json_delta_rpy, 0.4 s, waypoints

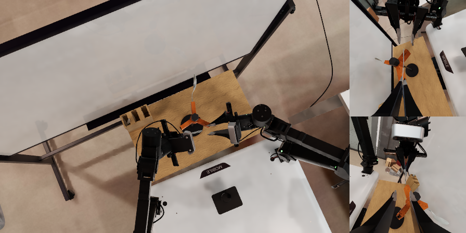R 192 -22 238, 20 97 -16, 89 -11 44, 31. L 211 85 235, 17 -74 -65, -93 9 -35, 4. Camera 99 162 1473, 15 -6 -99, -37 -93 0

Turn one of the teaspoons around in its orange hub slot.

{"right": {"position": {"x": -1.5, "y": 1.6, "z": 10.1}, "rotation": {"roll": 1.0, "pitch": -1.5, "yaw": 1.0}, "grip": 0.34}, "left": {"position": {"x": 0.0, "y": -0.9, "z": 2.0}, "rotation": {"roll": -0.4, "pitch": 0.0, "yaw": -0.2}, "grip": 0.00}}
